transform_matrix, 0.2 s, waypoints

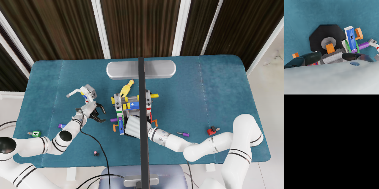R 352 18 229, 29 14 -95, 25 94 22, 39, tips -11 95 125, -26 126 149, -24 69 86, -40 74 74, -55 78 62. L 431 164 196, -10 -67 -73, 98 5 -18, 34, tips -12 93 123, 3 123 150, 10 72 83, 28 75 80, 45 79 71. Camera -43 0 1238, 49 -2 -87, -6 -100 -1
right matrix: -0.924 0.246 0.293 0.352 0.296 0.945 0.140 0.018 -0.242 0.216 -0.946 0.229; gripper: 0.039; thumb: -0.011 0.095 0.125; index: -0.026 0.126 0.149; middle: -0.024 0.069 0.086; ring: -0.040 0.074 0.074; little: -0.055 0.078 0.062
left matrix: -0.161 0.982 -0.102 0.431 0.739 0.052 -0.672 0.164 -0.654 -0.184 -0.734 0.196; gripper: 0.034; thumb: -0.012 0.093 0.123; index: 0.003 0.123 0.150; middle: 0.010 0.072 0.083; ring: 0.028 0.075 0.080; little: 0.045 0.079 0.071

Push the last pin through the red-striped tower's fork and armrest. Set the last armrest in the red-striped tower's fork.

right matrix: -0.907 0.319 0.275 0.360 0.369 0.917 0.152 -0.004 -0.204 0.239 -0.949 0.228
left matrix: -0.129 0.990 -0.051 0.429 0.784 0.070 -0.617 0.181 -0.607 -0.119 -0.785 0.201; gripper: 0.041
